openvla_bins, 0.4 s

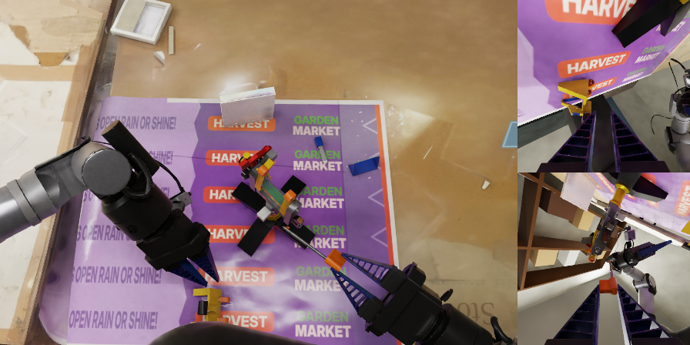R 130 144 663, -78 -58 23, -54 82 20, 27. L -88 189 755, 55 68 49, 83 -41 -37, 25. Camera 862, 0 -34 -94

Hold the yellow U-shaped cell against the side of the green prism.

142 126 117 86 102 155 0 117 135 133 148 134 159 64
